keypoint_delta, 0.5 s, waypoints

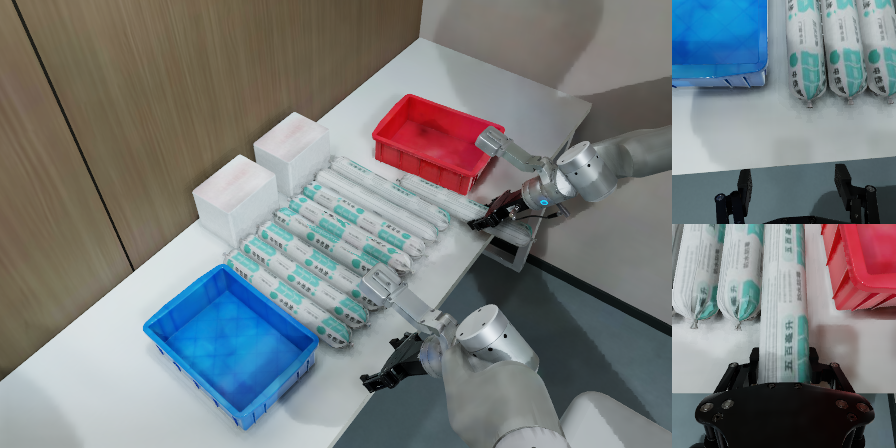R 283 881 792, -47 81 36, 61 0 80, 42. L 68 822 442, -45 81 37, 63 0 78, 69. Camera 919, 0 75 66, 100 1 0

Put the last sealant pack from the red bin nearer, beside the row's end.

R499497502524497535473497468 L500500500503500504497500496
